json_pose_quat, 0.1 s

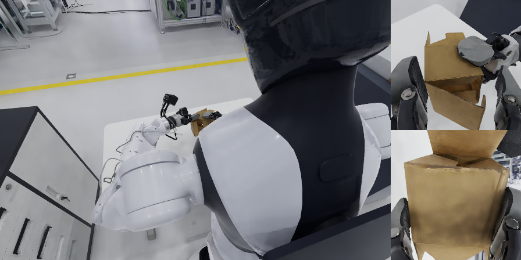R 451 -29 166, 50 82 -29, 41 7 91, 88. L 466 35 242, 36 -92 -16, -82 -40 42, 80. Camera -165 216 888, 62 -19 -76, -30 -96 0
{"right": {"position": [0.451, -0.029, 0.166], "rotation": [0.070, 0.337, 0.729, 0.592], "gripper": 0.088}, "left": {"position": [0.466, 0.035, 0.242], "rotation": [0.471, 0.708, -0.283, 0.445], "gripper": 0.080}}

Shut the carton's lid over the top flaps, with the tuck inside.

{"right": {"gripper": 0.078}, "left": {"position": [0.465, 0.024, 0.252], "rotation": [0.471, 0.704, -0.286, 0.448]}}
